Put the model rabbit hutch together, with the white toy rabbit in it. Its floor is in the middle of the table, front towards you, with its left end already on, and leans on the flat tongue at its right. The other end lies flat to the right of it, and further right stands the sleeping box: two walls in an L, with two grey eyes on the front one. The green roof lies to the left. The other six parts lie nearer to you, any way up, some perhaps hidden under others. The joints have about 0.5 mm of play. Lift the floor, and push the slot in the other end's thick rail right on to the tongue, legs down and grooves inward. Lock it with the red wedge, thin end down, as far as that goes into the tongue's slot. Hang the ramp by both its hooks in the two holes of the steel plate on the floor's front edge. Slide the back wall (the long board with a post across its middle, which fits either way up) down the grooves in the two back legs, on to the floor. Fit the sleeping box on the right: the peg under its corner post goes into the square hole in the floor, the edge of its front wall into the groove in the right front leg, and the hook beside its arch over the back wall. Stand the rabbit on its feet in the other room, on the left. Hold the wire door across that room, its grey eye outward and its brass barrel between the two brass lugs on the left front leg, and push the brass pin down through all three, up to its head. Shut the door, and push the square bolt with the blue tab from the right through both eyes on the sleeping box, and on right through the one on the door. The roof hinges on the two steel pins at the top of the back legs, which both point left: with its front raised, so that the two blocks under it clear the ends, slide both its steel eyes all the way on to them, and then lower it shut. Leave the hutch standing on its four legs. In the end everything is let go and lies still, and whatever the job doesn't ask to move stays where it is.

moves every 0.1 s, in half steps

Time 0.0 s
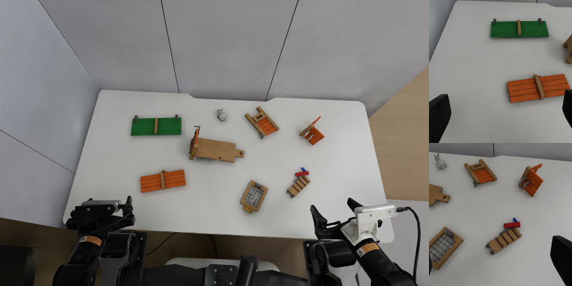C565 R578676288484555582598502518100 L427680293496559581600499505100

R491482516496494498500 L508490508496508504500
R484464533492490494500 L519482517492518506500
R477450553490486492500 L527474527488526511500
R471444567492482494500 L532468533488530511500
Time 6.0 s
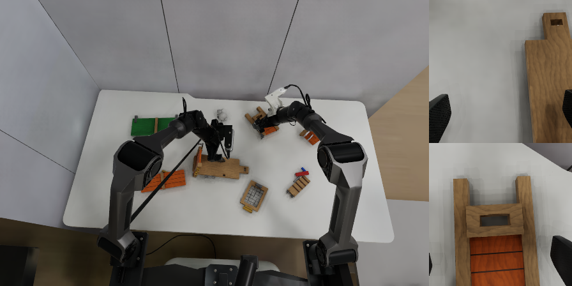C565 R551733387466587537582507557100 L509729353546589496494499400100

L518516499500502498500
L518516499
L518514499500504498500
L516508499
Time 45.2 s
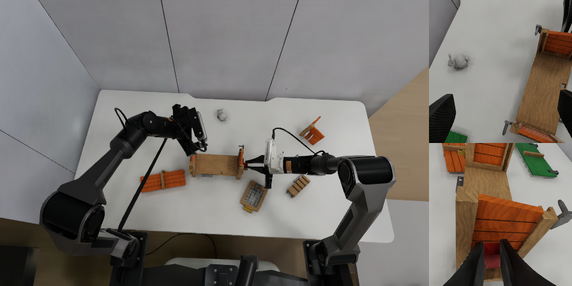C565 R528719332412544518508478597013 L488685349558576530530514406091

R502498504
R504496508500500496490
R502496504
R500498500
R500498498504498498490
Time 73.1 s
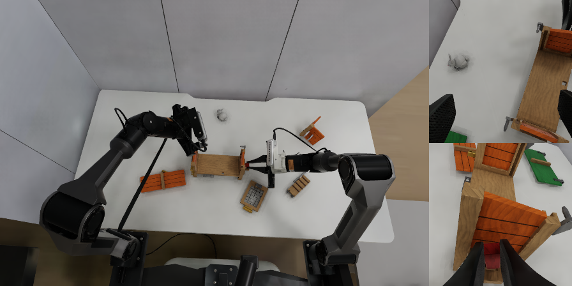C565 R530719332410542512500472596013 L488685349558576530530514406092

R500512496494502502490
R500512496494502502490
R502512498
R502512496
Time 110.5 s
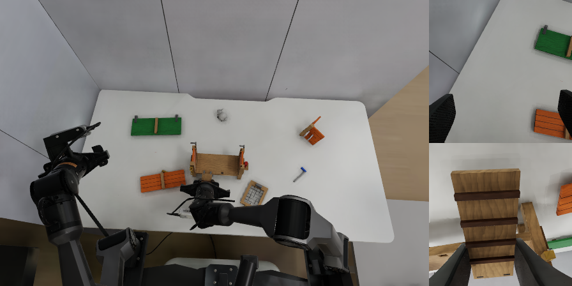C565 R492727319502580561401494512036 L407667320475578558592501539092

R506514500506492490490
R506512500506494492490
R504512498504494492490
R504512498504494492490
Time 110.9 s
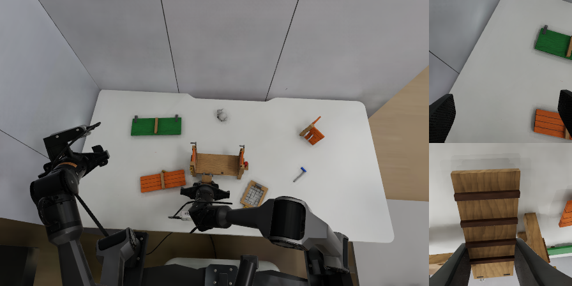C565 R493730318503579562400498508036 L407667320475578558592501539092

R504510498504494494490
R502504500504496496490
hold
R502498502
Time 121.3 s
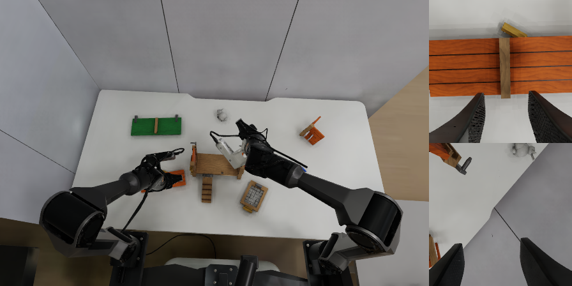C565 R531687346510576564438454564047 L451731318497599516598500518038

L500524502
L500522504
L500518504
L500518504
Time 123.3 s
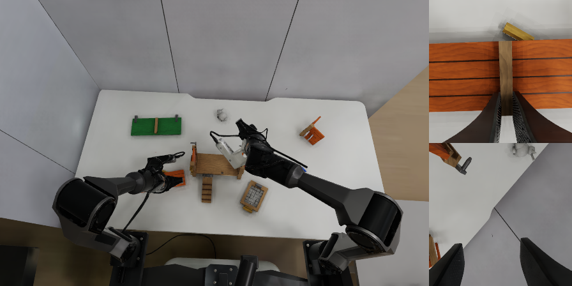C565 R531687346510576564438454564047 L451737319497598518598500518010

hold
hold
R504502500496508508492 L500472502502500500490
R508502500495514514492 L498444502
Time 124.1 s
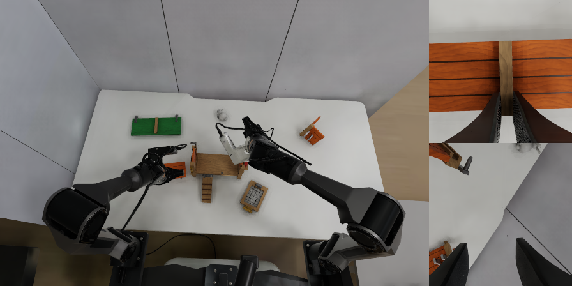C565 R534688345510580559453451574039 L453728326497597525599500512010

R504496500493524524500 L504462590524520509491
R502494500493524524500 L502466592525520511491
R500494500495518518500 L501478566516514507491
R498494500495518518500 L505476568518516505491
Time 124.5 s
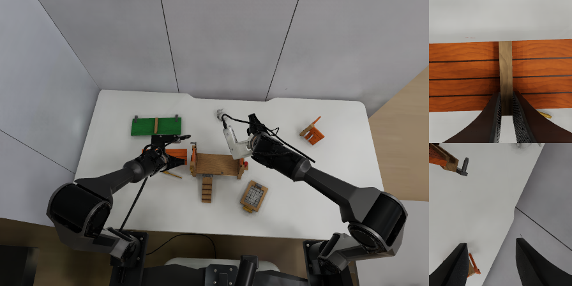C565 R535688345508583555467450580039 L453724338496594535600504503010

R500494500493520520500 L508472576520518507491
R500494502493522524500 L510466588524522507491
R500492502493526526500 L516462593526524507491
R498490500493526526500 L522462593526526507491
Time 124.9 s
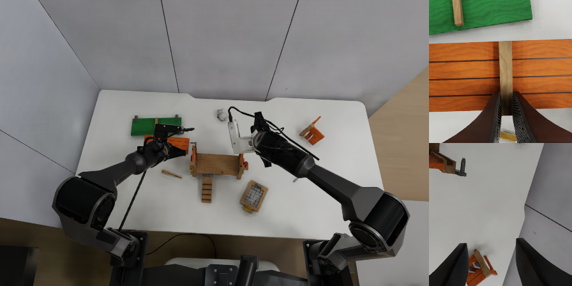C565 R536688345506586551483451585039 L454721350497589545599507492010

R496490500493524524500 L524464583524524505491
R496490500491526526500 L534462578526528501491
R498488500491528528500 L542460576526530499491
R496490502493524524500 L539466562522526499491
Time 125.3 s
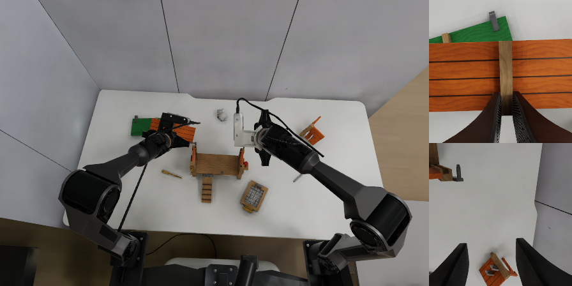C565 R537688345503589546501454589039 L459717362504584555597510478010

R494488502493524526500 L551466552522528495491
R494486502491528528500 L564464545524532493491
R494486502493522524500 L556468535520526493491
R492484502493524526500 L565466529520526489491
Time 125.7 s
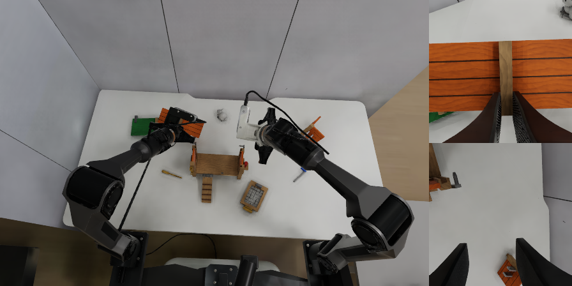C565 R537687345498591542519459589039 L467714368514578561593510466010

R492482502493526528500 L577464520519530485491
R492484502495522524500 L571468515515526487491
R492482504495522526500 L578464508517528485491
R490480504493524528500 L586462504517532483491
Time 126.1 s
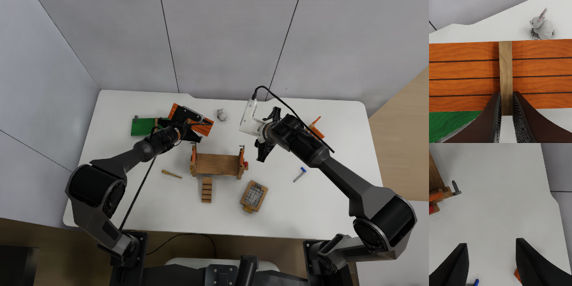C565 R537685345493592540535465587039 L476711370527572563589506454010

R490482504495522524500 L576464500515528483491
R490478504493522526500 L582460496517528481491
R490476506493524528500 L586456492517530479491
R490478506495522524500 L576460492517526483491
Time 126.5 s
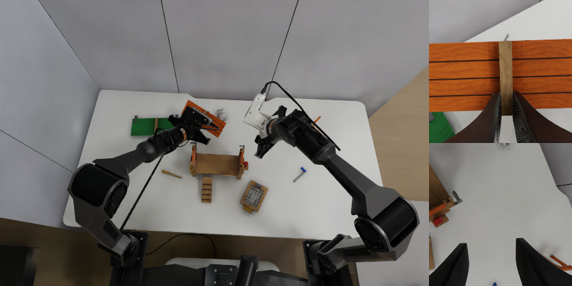C565 R537683345487592537550474583039 L488707369543565563581503442010

R488476507493524526500 L578454488517526481491
R488474507493524528500 L581450484519528479491
R490476506493520526500 L571454485515524481491
R488472507493522528500 L573450480517526479491
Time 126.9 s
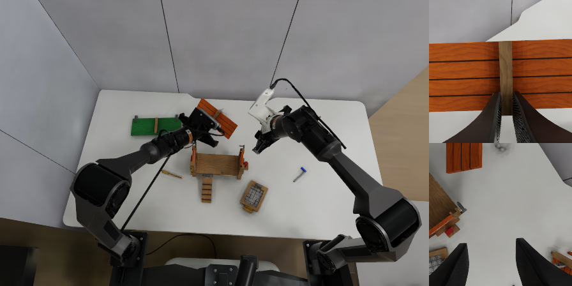C565 R536680346480591535563484576039 L498703367556556561573501432010

R488468509493524530500 L577446474519528477491
R488472509495520526500 L567450479517526479491
R488468509495522526500 L569446473517526479491
R488464509493524530500 L570442467517528477491
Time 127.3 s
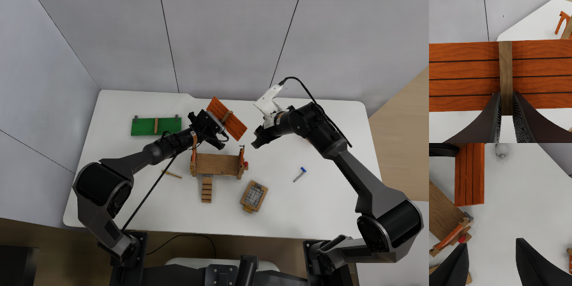C565 R536677346473590535573496568039 L507697363569545557564500423010

R488468509495520526500 L563448471517524479491
R488464511495520528500 L564442465519526477491
R488462511493522528500 L562438463519526477491
R488466511495520526500 L554442465517522479491
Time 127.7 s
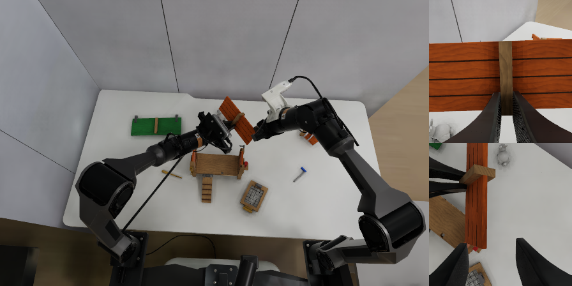C565 R535673347466587535581508558039 L516691358579533551554501416010

R488466509495518524500 L549444468515520479491
R490468508497514522500 L541450470515518481491
R490468510497512520500 L537452472513516481491
R492472508499512518500 L533456474511514483491
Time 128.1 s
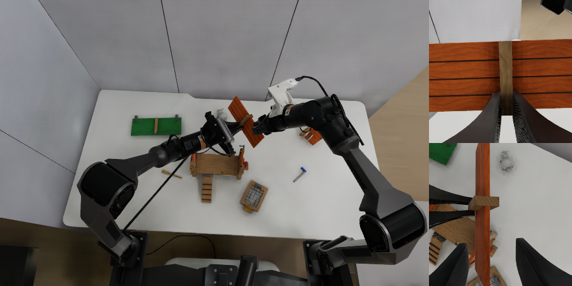C565 R534670348461585535584518551039 L522686354586524546546503411010

R492474506499510516500 L527462479509512486491
R492478506499508514500 L523468483507510488491
R488484511501508514500 L517474487506508490491
R485488515501508516500 L514476491504506492491
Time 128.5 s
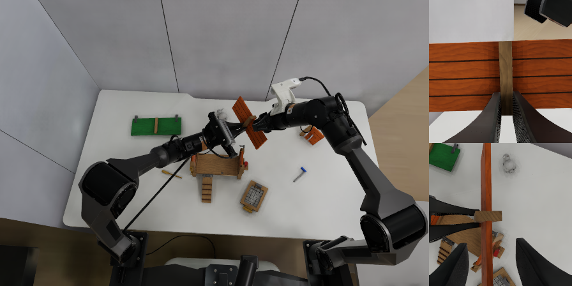C565 R534669348458584535585524546039 L524684353588520543543503410010

R483490519499510516500 L512478493502504494491
R481492523499510518500 L510480494502504494491
R483494521501508514500 L510480494502504494491
R487496519502504510500 L510480494502504494491
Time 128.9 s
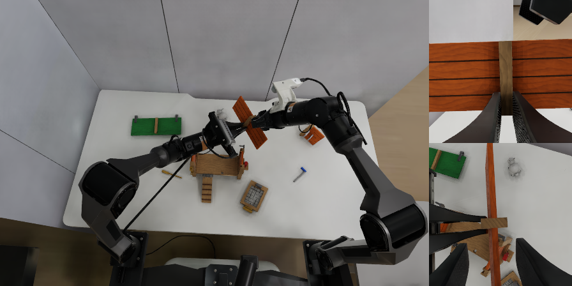C565 R532668349454581536586530542039 L524683353588519543543503410010

R491498516502504506500 L510482494
R493498514 L508488496
R493498514 L504492496
R493500514 L500496498
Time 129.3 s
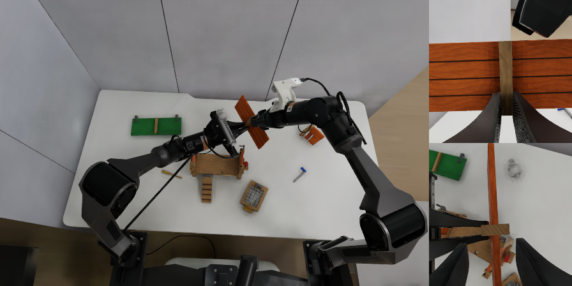C565 R532668350454581536586531541039 L525681352589517542542503409010

R493498512
R494496508
R496496504
hold
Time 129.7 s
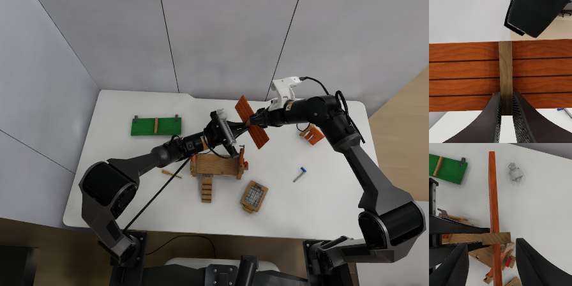C565 R531667351453580537586531541039 L525681352589517541542503409010

hold
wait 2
R496510506498500502500
R494520510496500504500
R495524512496500504500
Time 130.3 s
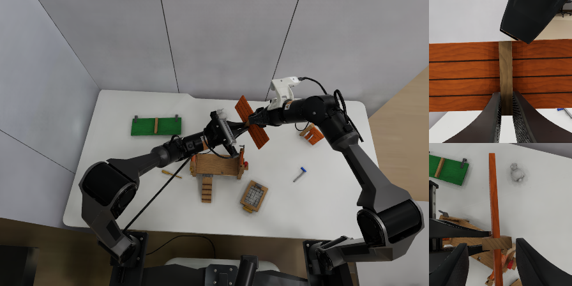C565 R530669353452579537585533540039 L525681352589517541542503409010

R496522508
R496520504
R496520502
R494522502
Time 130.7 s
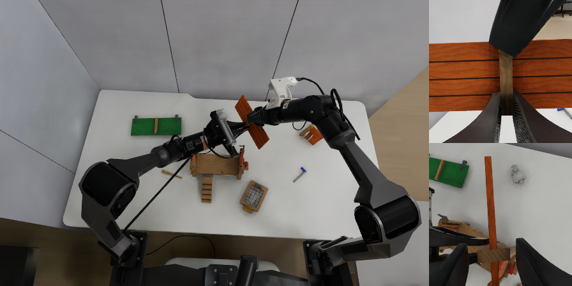C565 R530670354451579537585535540039 L525681352589517541542503409010

R492522502
R490522502
R492518498
R494514494
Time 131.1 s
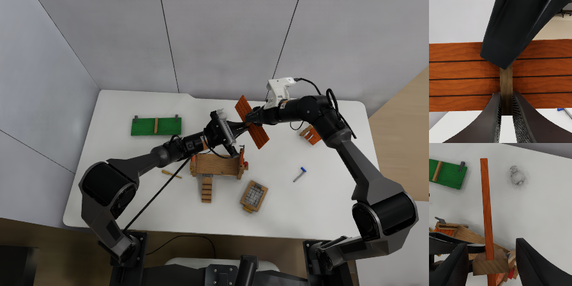C565 R529673356451579537585534539039 L525681352589517541542503409010

R498510492
R498508492
R498508492
R498506494
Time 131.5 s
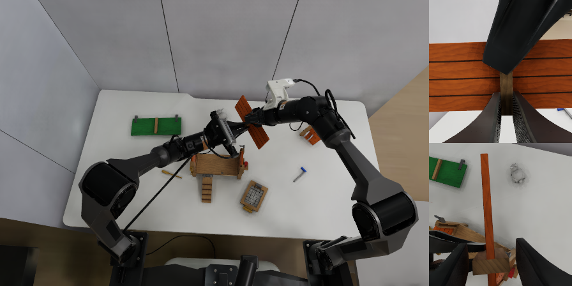C565 R529674355451579536585534539039 L525681352589517541542503409010

R498504496
hold
hold
hold
hold
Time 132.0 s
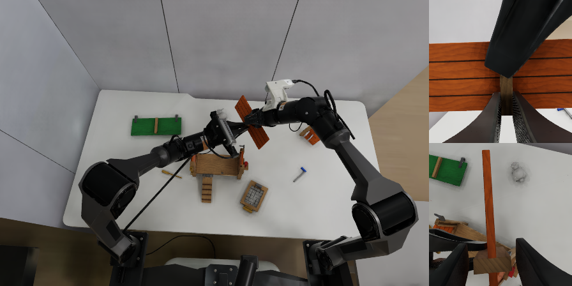C565 R528674355451580536585534540039 L525681352589517541542503409010

R502498500500500502479
R502500500500500502479
R502500502500500500489
R502498500500500500493
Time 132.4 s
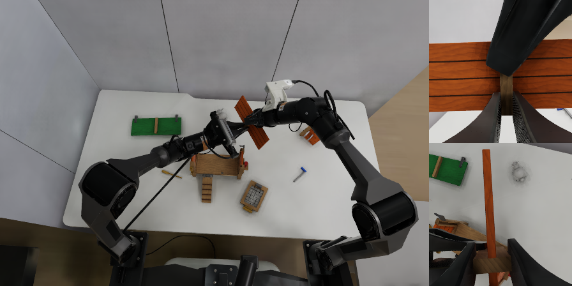C565 R528674355451580536585534540026 L525681352589517541542503409010

R500498500500500500493
R502498502500500500493
R502498502
R500498500
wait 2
R500498500500500500475 L500500502500498500514
L500500502500498500514
L502498500500500500511
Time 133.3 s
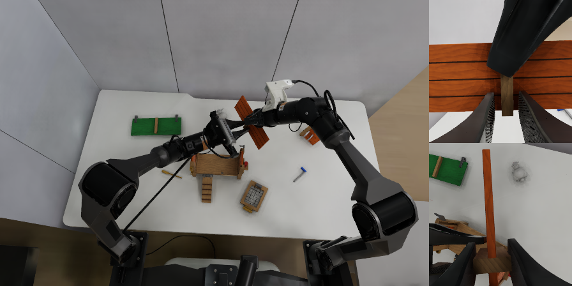C565 R528674355451580536585534540026 L525681352589517542542503409021

L502502500
hold
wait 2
R492506498504492496490 L475498489
R484512497508484492490 L451496476
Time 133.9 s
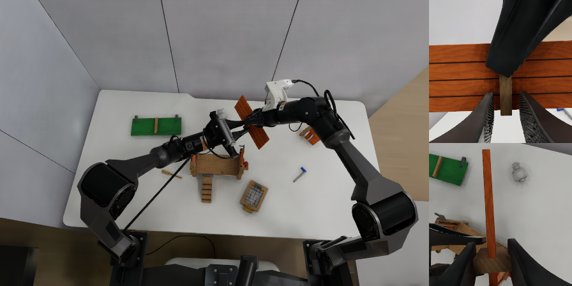C565 R528674354451580535584534542026 L524680351589516542542503409022

R478520495513478487490 L432492493500492502500
R474524495515474483490 L423490522500482504500
R478524497515476485490 L434490533500480504500
R478526499515476485490 L434492545498476506500
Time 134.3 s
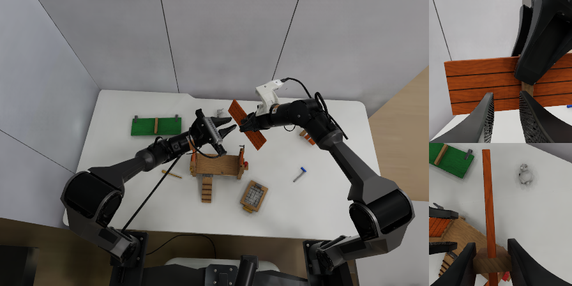C565 R524677353451581534580525555026 L513676353586516549548506413022

R478528497515476485490 L432494553498472506500
R478526497515476483490 L433496555496470506500
R478528495515476483490 L427492558496468506500
R476528495515474485490 L423488558498468506500
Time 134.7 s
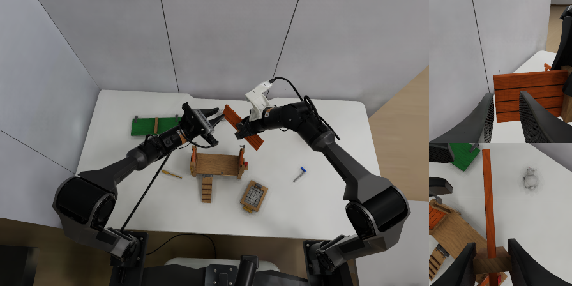C565 R520680352453582533573514567026 L503674361577518561561507421022

R476526495515474485490 L425486556500470504500
R476526493515474485490 L422484554500470504500
R476526493517474485490 L420484552498468504500
R478526493515476485490 L420484548498468504500
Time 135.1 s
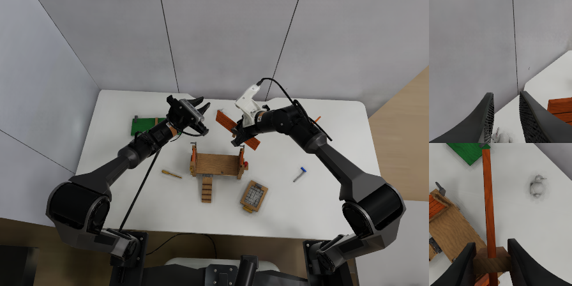C565 R516683350454582533563504578026 L491671370566519572572509432022

R478526493515474485490 L416482544498468504500
R476526491515474485490 L412482540496468504500
R476526491517474487490 L414482538496470502500
R476524491517474487490 L413482532496470502500
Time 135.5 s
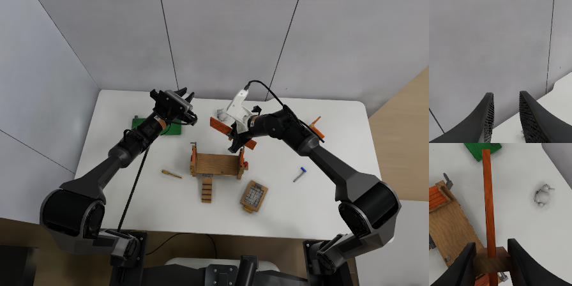C565 R512686349454583532551494586026 L478667376553520582582510444022

R476524491517474485490 L411484530496468500500
R478524491515474485490 L413484526496470500500
R473526487517470485490 L439492519496480500500
R469528485521466485490 L466498510496488500500
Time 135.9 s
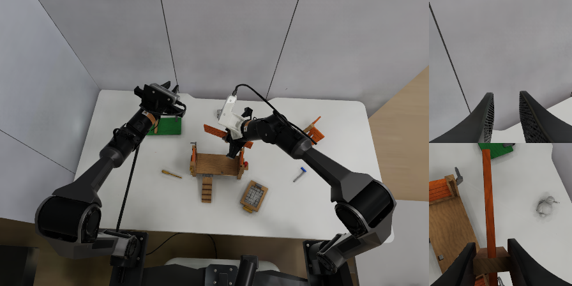C565 R508689347455583532536483592026 L467665380542521588589510456022

R465530482523462483490 L484502503496494500500
R467530482521464483490 L492504500
R477524487515472487490 L492502502
R484524493512480491490 L494502502
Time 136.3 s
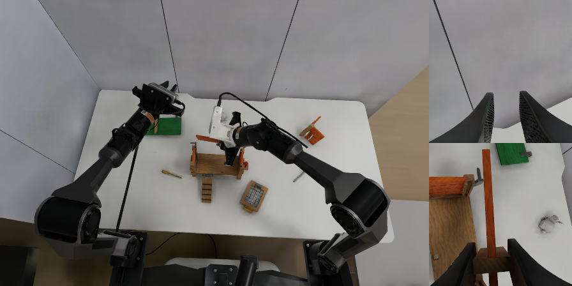C565 R504692344456584532517473595026 L466665380540522589590509457022

R490524494510486494490 L494502502
R490524494508490496490
R492524494508490496490
R492522496508490496490
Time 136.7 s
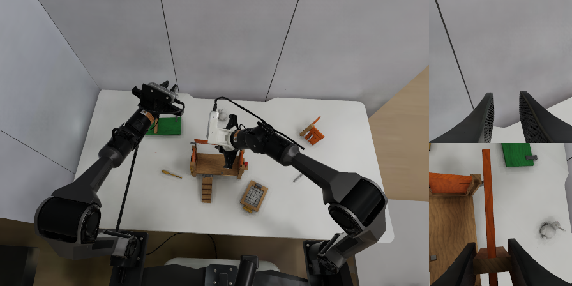C565 R502695343456584532510469595026 L466665380540522589590509457022

R492522496508490496490
R492522496506492496490
R494516496504494498490
R496512498
